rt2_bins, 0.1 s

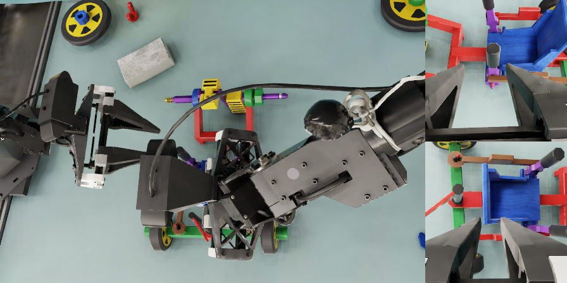R -114 -41 157, 14 53 -84, 99 -1 16, 16. L -30 80 143, 8 -83 -55, -100 -9 -1, 35. Camera -244 -205 707, 34 29 -89, 10 -96 -27

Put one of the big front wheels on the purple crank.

0 128 128 128 128 128 128 198 128 128 128 128 128 128 125
